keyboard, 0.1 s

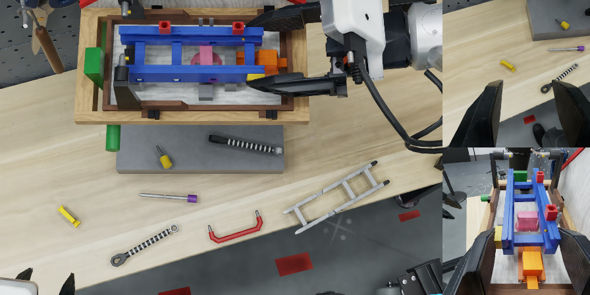R 34 505 225, -97 24 -1, -1 0 100, 51. L -186 655 32, 9 62 78, 99 0 -11, 41. Camera 791, 0 96 26, 100 0 0

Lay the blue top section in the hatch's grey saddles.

R> x40
